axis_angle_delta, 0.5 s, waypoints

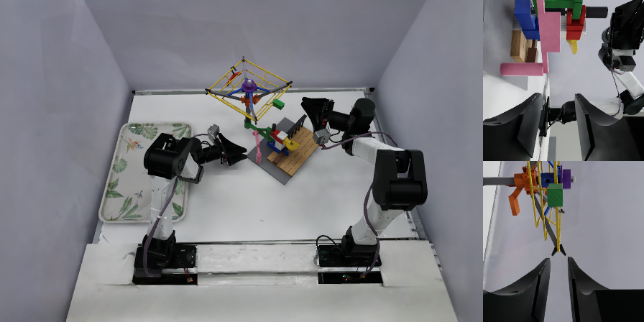R 451 -167 262, 34 94 0, -1 1 100, 20. L 369 45 87, 34 -94 0, 2 1 100, 38. Camera -173 54 959, 50 0 -87, -1 -100 0

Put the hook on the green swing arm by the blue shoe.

right rotation: -0.26 0.55 -0.79 0.1; gripper: 2.1
left position: -0.8 0.3 1.6; rotation: -0.40 -0.38 -0.83 2.6; gripper: 3.9
